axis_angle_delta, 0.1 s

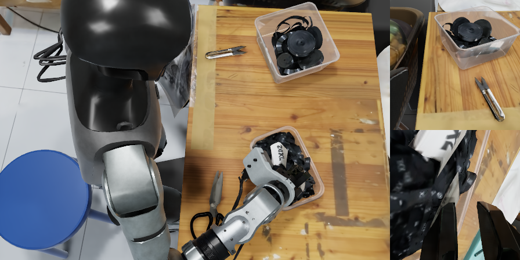R 307 -144 73, 65 36 -67, 59 32 74, 15. L 158 281 181, 91 -33 -24, -34 -94 1, 82. Camera 71 -239 853, 6 28 -96, 98 -20 0

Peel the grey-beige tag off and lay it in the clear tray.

right position: -0.8 -0.5 0.3; rotation: -0.72 0.69 -0.04 0.3; gripper: 2.1
left position: 0.0 0.0 0.0; rotation: 0.13 -0.37 -0.92 0.1
